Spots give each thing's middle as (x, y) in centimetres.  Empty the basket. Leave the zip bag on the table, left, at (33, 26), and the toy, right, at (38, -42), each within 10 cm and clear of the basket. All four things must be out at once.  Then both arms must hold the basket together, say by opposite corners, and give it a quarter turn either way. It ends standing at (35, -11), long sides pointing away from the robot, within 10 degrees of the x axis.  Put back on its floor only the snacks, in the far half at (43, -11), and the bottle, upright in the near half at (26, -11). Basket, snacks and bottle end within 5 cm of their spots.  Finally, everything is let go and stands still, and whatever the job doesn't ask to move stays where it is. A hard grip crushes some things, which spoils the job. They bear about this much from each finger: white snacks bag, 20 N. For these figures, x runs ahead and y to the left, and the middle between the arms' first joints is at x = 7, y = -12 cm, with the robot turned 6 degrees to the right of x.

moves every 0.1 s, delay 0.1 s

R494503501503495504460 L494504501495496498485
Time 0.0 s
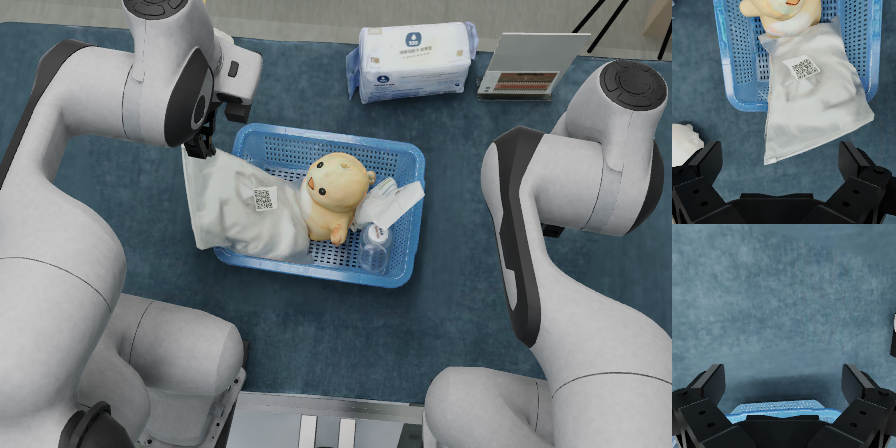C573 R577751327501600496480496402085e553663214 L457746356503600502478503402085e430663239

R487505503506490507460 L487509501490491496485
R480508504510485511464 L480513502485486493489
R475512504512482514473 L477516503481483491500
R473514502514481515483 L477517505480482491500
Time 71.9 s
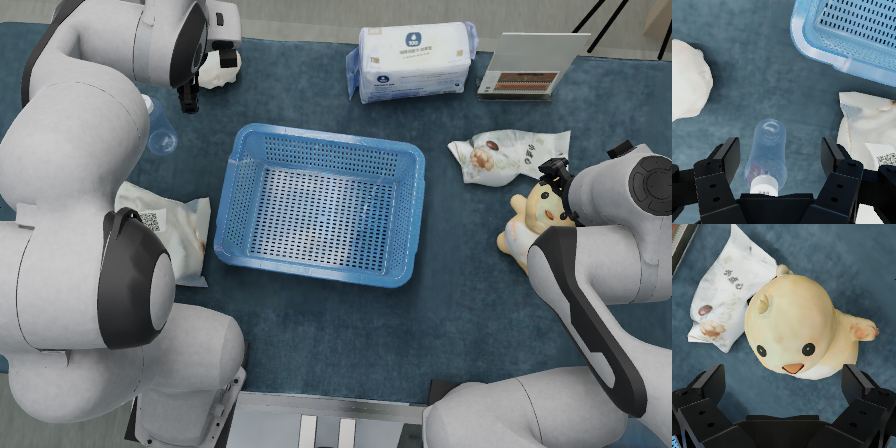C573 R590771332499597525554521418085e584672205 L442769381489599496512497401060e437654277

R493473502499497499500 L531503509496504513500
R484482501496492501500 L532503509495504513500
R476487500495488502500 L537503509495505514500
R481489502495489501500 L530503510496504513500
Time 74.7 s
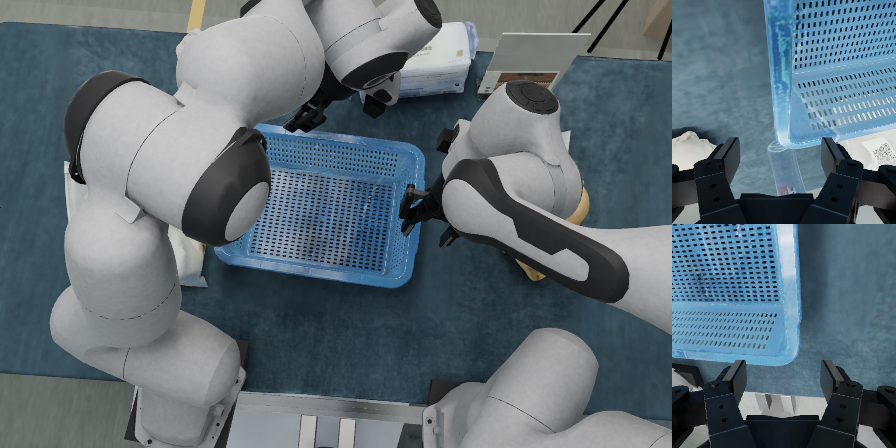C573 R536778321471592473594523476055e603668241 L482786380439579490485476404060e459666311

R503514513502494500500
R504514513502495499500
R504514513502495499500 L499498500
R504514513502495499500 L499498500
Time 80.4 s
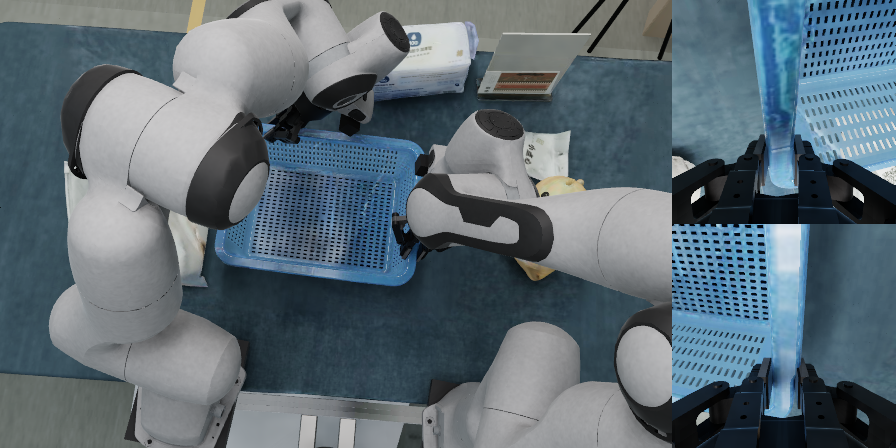C573 R534799320473592470596524489017e588661261 L471799376439578487490476403017e457667314

R521488529499473500490 L478489461500472499490
R519491532499471499490 L478493456501470499490
R517492534499469498490 L479494452501469498490
R514492535499469497490 L482494450501469499490
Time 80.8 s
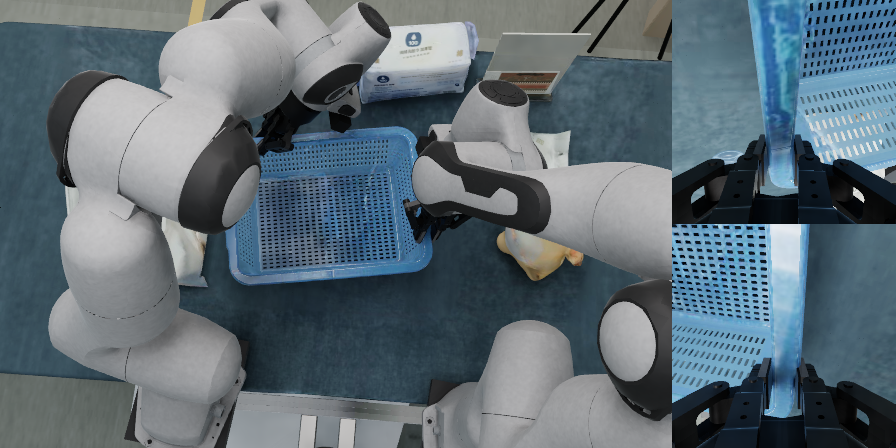C573 R540797327478591466596526508017e585661265 L467797370442578474510475404017e455666312

R511491535498469497490e474503531 L484494448501469499490
R507490534498470498490e494509532 L488493447501469499490
R505490533498470498490 L491493445501469499490
R501492532497470499490 L495493444501469499490
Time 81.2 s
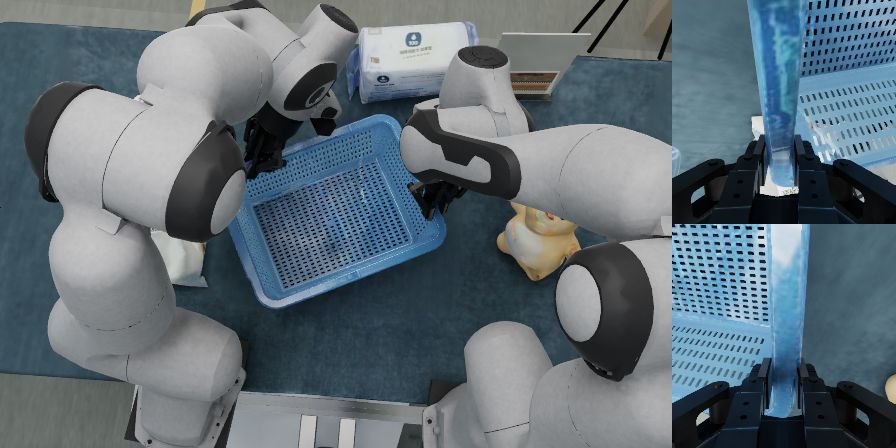C573 R544797339492593463589523539017e578662275 L462797356453578458540475412017e452663308

R498495530496471500490 L497493444501470499490
R493497529495472501490 L500494445502470499490
R491499528494473501490 L502495446502470499490
R488500527494473501490e525532543 L506495447503470499490
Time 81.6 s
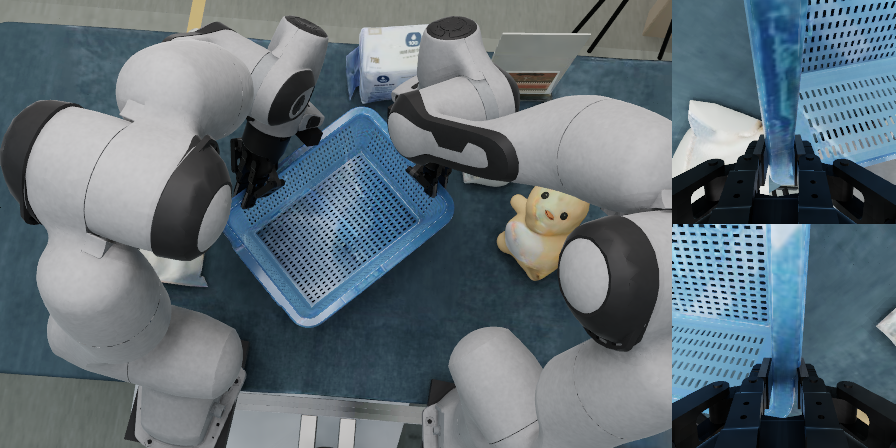C573 R545795349505593464575520564017e580665283 L461797342466577445563475427017e449660302

R486501527494473500490e521532542 L508496449503470498490
R483502525494473500490 L511497450504470498490
R481502524494473500490 L514497451505470498490
R478503522495474500490 L517497453505471499490
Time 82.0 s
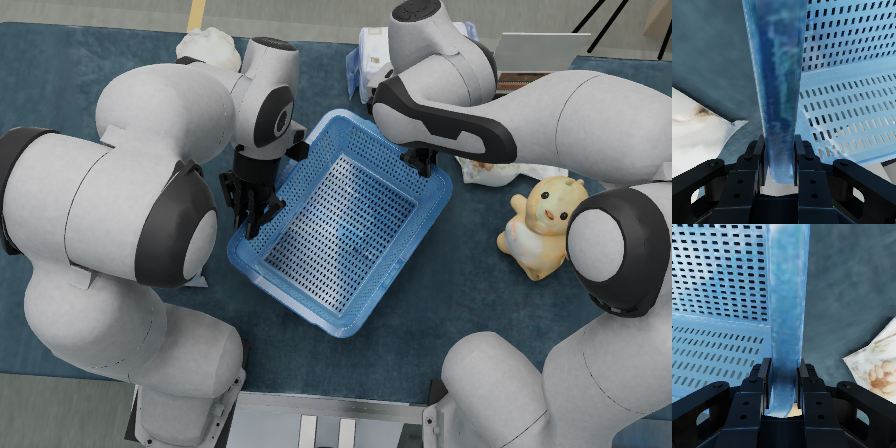C573 R541795358516593466554520582017e583671292 L463796328483576437581475447017e446657294

R477503521495474499490 L519497455505471499490
R476503518495475499490e508533535 L521498459505472499490
R478503514495478499490e510533533 L521498464506475499490
R484504508495485499490 L516498474506481499490
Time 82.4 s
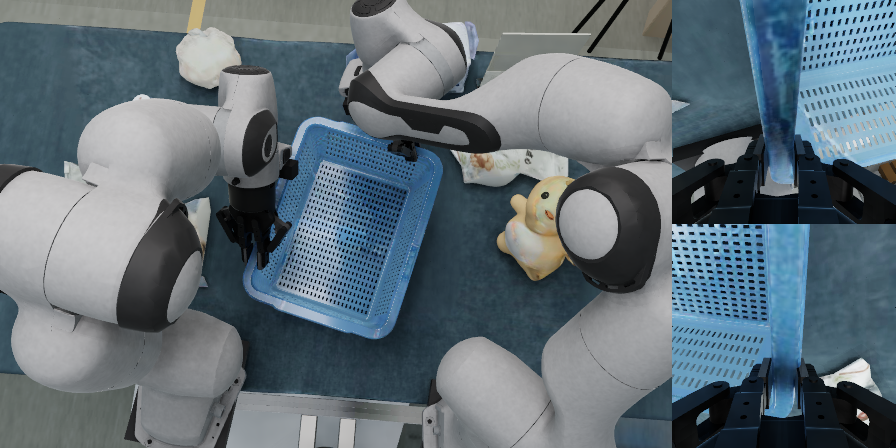C573 R535794366525593472529520593017e582676299 L467796314500575434593475471017e443655284

R487506505495488499490 L515500480506484499490
R490506504495490499490 L514502485506487499490
R493506503496492499490e513527521 L513503488505488499490
R495507501496494498490e515528520 L511505490505490499490
